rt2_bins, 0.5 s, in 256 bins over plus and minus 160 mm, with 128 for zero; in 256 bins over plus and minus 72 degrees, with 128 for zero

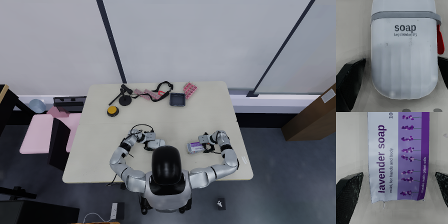R 247 -237 30, -3 47 -88, 100 9 1, 82. L 282 80 22, -9 -60 -79, -99 14 1, 82. Camera -159 8 1133, 52 -3 -85, -6 -100 0

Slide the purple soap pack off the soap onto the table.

0 128 128 128 128 128 128 172 128 128 128 128 128 128 173
